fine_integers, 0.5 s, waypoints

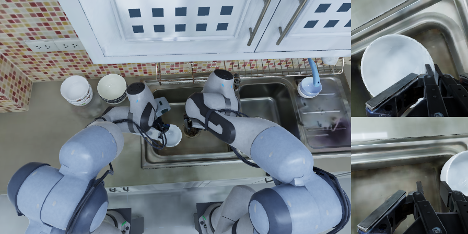R 378 -153 181, -28 27 -92, 12 96 24, 32. L 396 -3 121, -20 -19 -96, 36 90 -25, 7. Camera 58 -53 1210, 35 -2 -93, -6 -100 0
37807,-15335,18118,-1231,-28165,-3710,3178,39594,-284,12059,-5879,-28997,3376,715

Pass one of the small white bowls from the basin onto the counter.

37278,-16593,18095,-745,-28115,-3473,3140,39759,97,11463,-5943,-29061,3449,0
